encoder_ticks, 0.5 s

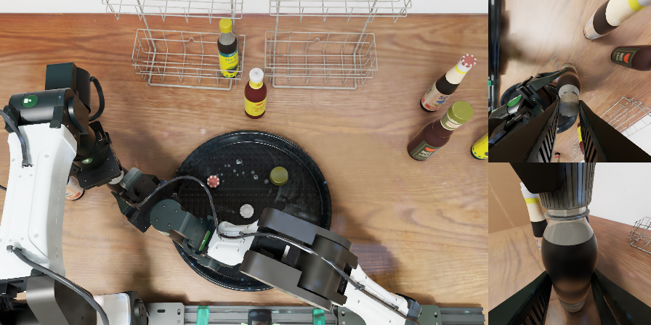R joints 68 132 67 53 13 3, 263 277 95, 58 79 -21, 80 -60 0, 51. L joints 6 87 78 -79 0 -108, 265 284 191, 3 0 -100, 90 43 3, 28. Camera 28 30 896, 34 1 -94, 0 -100 0
2818,3555,2812,2652,2201,2082,51,2117,3043,2938,1144,2052,816,28

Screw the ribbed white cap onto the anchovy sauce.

2819,3552,2812,2653,2205,2084,9,2116,3049,2929,1149,2050,1567,27
